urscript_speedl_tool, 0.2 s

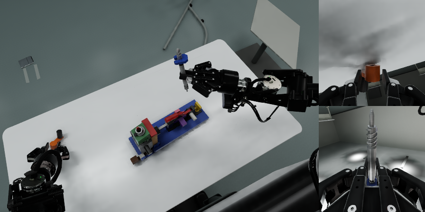R 77 553 386, -99 -8 14, -13 -12 -98, 15. L -418 821 235, -24 67 70, -97 -23 -11, 41. Camera 847, 0 89 45, 100 0 0

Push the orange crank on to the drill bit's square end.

speedl(in_tool([0.000, 0.000, 0.000, 0.00, 0.00, 0.00]), a=5) # right
rq_move(255) # right
speedl(in_tool([0.000, 0.002, 0.003, 0.00, 0.00, 0.00]), a=5) # left
rq_move(133) # left
